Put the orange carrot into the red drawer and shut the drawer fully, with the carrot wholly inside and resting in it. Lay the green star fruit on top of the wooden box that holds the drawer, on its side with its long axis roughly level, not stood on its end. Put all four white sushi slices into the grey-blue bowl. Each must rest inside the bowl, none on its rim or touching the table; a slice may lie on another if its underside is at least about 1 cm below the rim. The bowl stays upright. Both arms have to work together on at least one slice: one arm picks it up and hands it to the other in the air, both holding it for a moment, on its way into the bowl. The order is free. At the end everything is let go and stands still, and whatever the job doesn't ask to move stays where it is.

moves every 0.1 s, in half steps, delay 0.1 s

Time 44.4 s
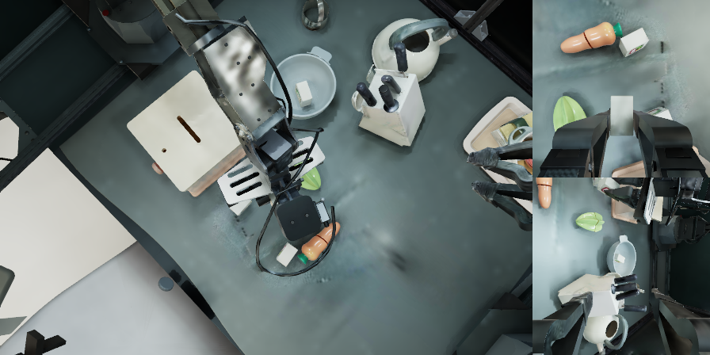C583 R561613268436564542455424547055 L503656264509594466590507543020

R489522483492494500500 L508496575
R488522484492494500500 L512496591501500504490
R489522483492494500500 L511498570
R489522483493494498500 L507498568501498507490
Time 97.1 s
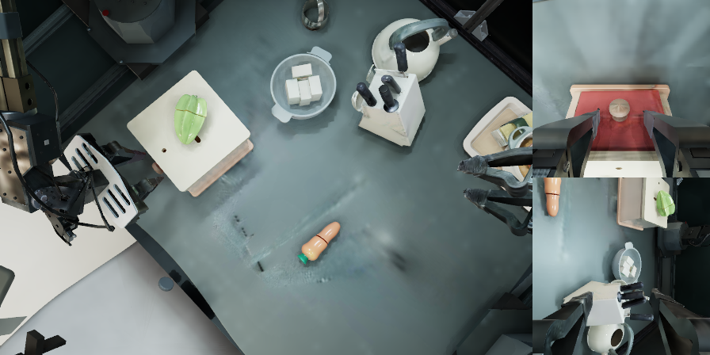C583 R559616266435565538453426548055 L449662276532591526564500423046

L510528510501496499460
L506516506501496499460
L504512504503496500468
L503510506503496500476
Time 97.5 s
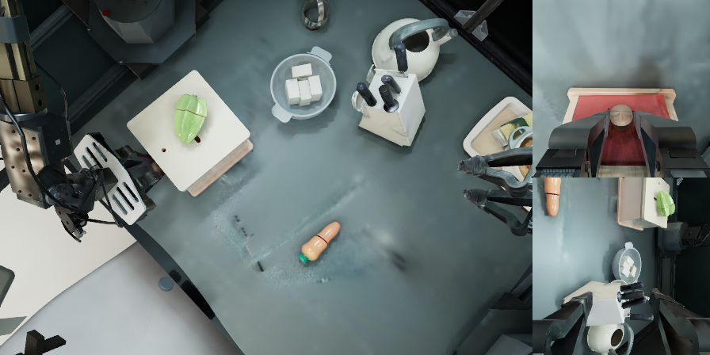C583 R559616266435565538453426548055 L451665277532591526564499423024

L503512506504496499476
L503512506504496499476
L486510491
L472510480
L457508464
L446508455
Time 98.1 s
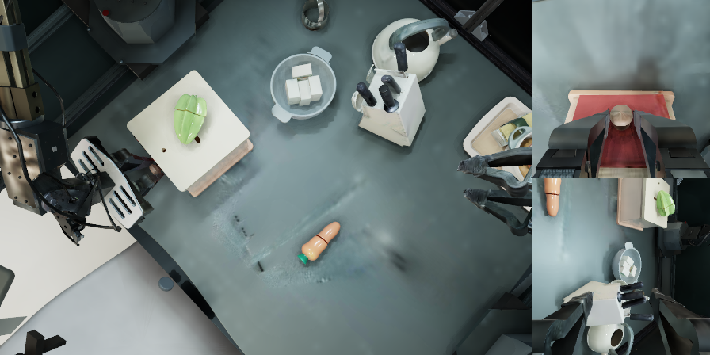C583 R559616266435565538453426548055 L449665275533590527564500423024

L443508452
L444506453
L461506468
L467506471
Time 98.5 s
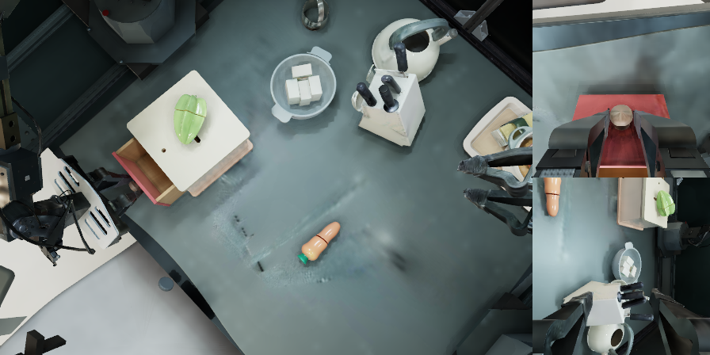C583 R559616266435565538453426548055 L440665268533590527565500424024

L469506474
L468506472
L471504475
L479506484
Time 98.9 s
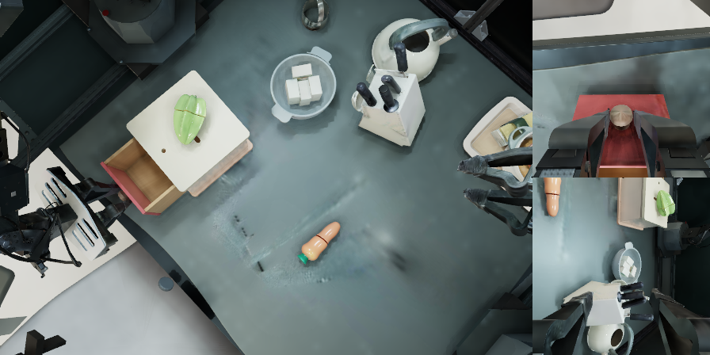C583 R559616266435565538453426548055 L436665264533590528565500424024

L481504485
L482506487
L481504485
L481504485
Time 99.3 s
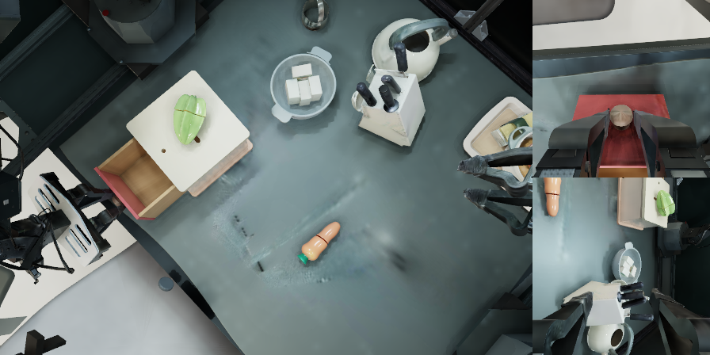C583 R559616266435565538453426548055 L434666262533590528565500424024

L479504484
L482504487
L489504491
L492504494
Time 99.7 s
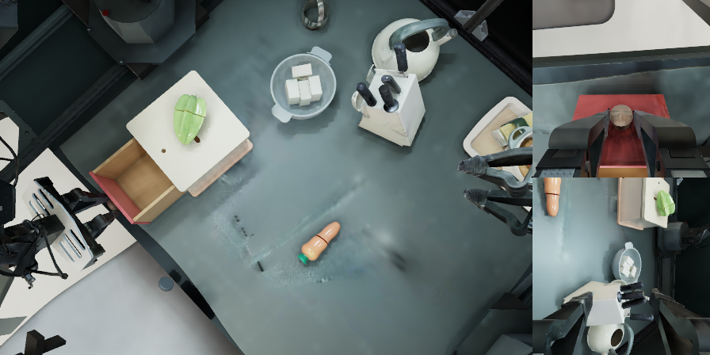C583 R559616266435565538453426548055 L432666260533590528565500424024

L494504494
L492504494
L493504496
L496504498
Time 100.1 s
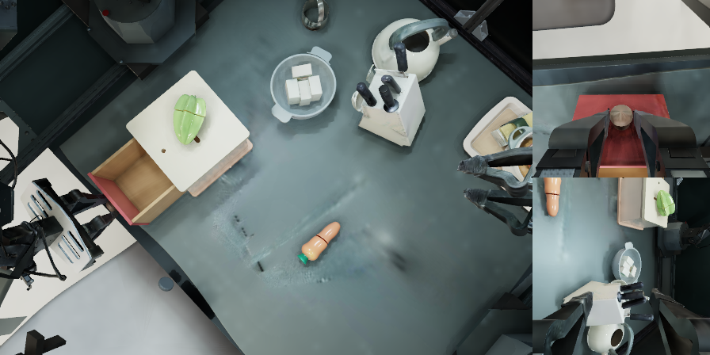C583 R559616266435565538453426548055 L431666260533590528565500424024

L497504500
L497504500
L497504500
L497504500
L497504500
L496502498
L497504500
L497502497
L497504500
L497502497
L497502497
L497504500
L497504500
L497504500
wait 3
L497504500
L497504500
L497502500499500501522
L499502501500500500522
L500502500500498500518
hold
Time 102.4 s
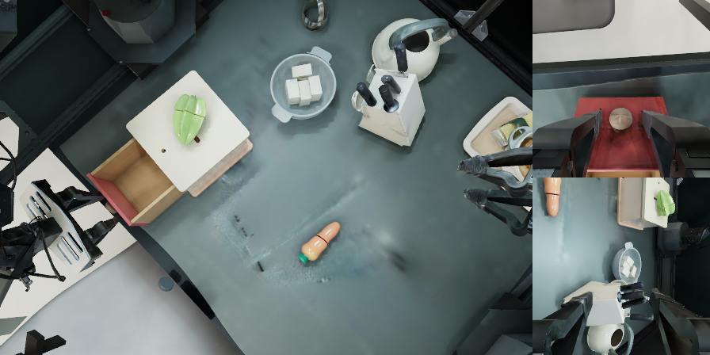C583 R559616266435565538453426548055 L431666259532591528565500424043

L501496501
L503496503
L501496501
L496472493
L489450486
L502430456496500504513
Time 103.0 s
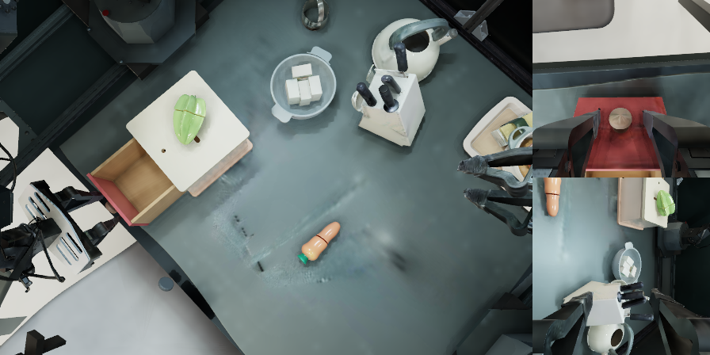C583 R559616266435565538453426548055 L430665259532591528566500425044

L521422433493500507513
L543432426491500508507
L558448431493496507500
L558458436491496508500
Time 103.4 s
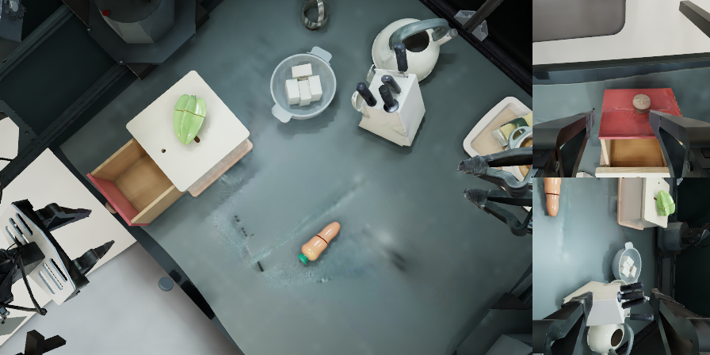C583 R559616266435565538453426548055 L432654248529593524565500424056

L565464446491496508500
L572470454491498508500
L579474458491496508500
L584482469491496508500
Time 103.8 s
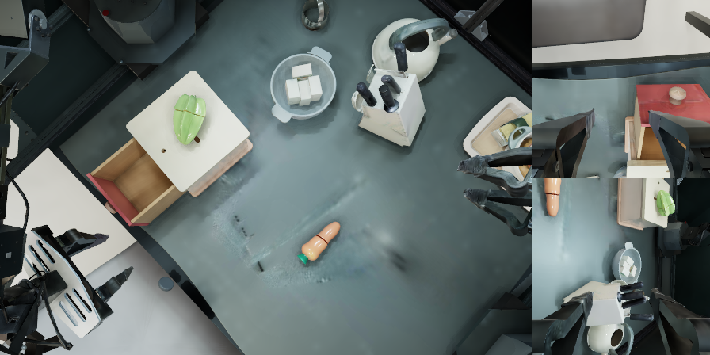C583 R559616266435565538453426548055 L442650239524595520565500424056

L590490481491496508500
L591494488491498508500
L591498494491498508500
L591502499491498508500
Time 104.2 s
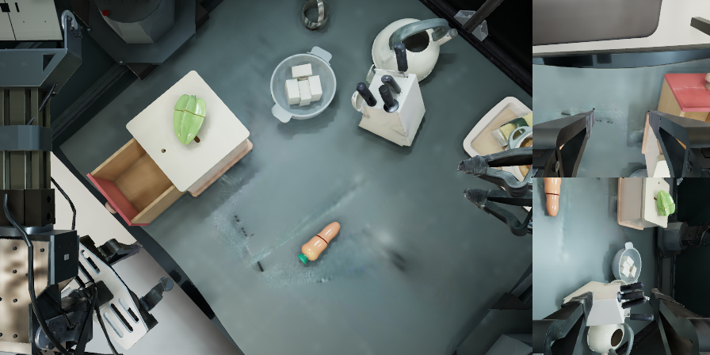C583 R559616266435565538453426548055 L456650236518597517566501425056

L590504505493498507500
L592506509493498507500
L592502509491498505500
L590502511491496505500
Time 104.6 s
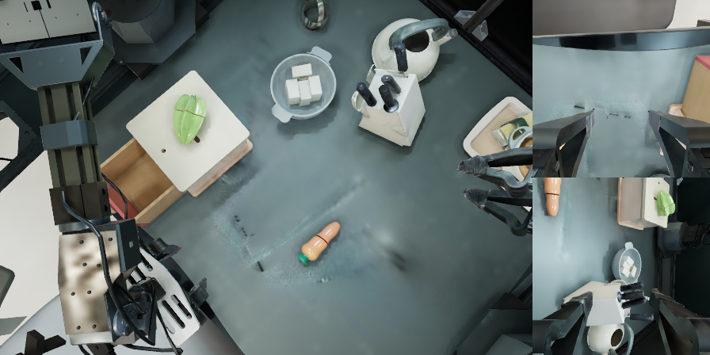C583 R559616266435565538453426548055 L470653235514598513566501425056

L589502512491496508500
L589506512491498508500
L587508510493498507500
L588514508491496508500
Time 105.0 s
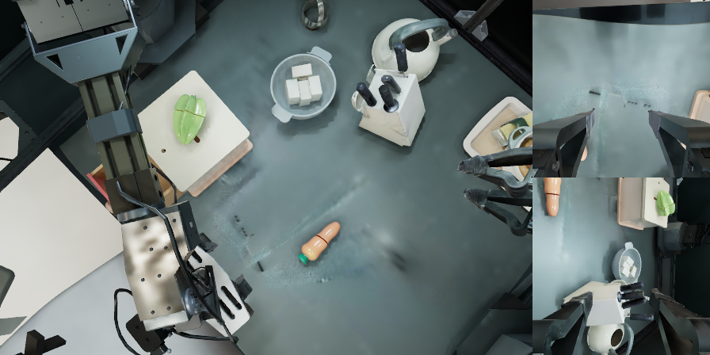C583 R559616266435565538453426548055 L484655236509599508567500425056

L581510503490496510500
L569506497490498510500
L555502497493498507500
L544500497493498504500
